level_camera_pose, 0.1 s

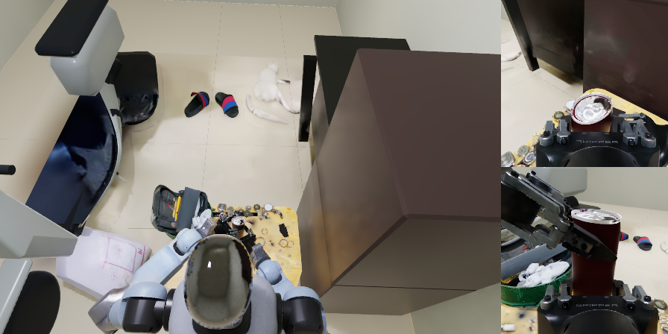R -27 1347 561, -47 37 80, 86 0 51, 53. L -11 1280 556, 65 56 51, 62 0 -78, 54. Camera 1849, 2 83 56, 100 -3 0
R493837390453537580586500551053 L497820389565556551562500422054

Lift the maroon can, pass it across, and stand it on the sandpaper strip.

R493837390453537580586500551046 L497820389565556552562500422048
